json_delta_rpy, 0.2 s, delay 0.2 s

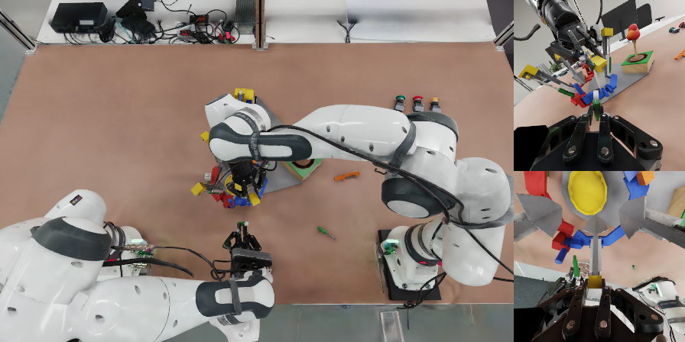R 140 34 190, -57 -27 -77, 45 -89 -3, 26. L 51 76 117, 92 5 -40, -12 -91 -39, 14. Camera -83 20 1058, 34 0 -94, 0 -100 0

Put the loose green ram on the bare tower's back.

{"right": {"position": {"x": 0.1, "y": 0.4, "z": -1.0}, "grip": 0.00}, "left": {"grip": 0.00}}
